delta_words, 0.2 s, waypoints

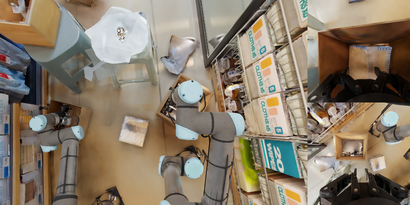R 88 883 135, -11 99 6, -51 0 -86, 32. L -568 1226 86, 5 98 20, -24 21 -95, 88. Camera 1341, 0 99 14, 100 0 0

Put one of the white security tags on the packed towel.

R right 0 open 1 L left 2 up 79 near 6 tipnear 6 tipleft 2 close 1
